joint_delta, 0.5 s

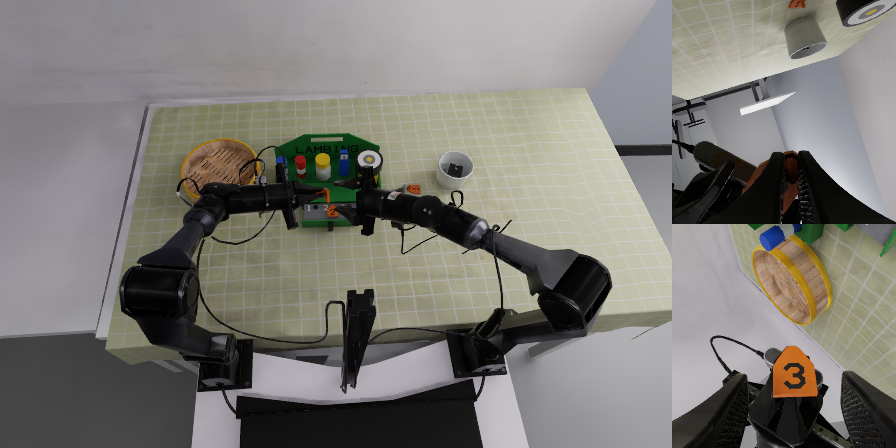R joints 42 80 -53 56 12 61, 283 13 249, 51 73 -46, -66 -1 -75, 49. L joints -9 85 -50 -84 59 -45, 305 68 228, 27 -90 -34, 94 16 31, 7. Camera -196 48 991, 48 -2 -88, -5 -100 0

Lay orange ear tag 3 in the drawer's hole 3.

R514550477600479408501 L500500500500500500493
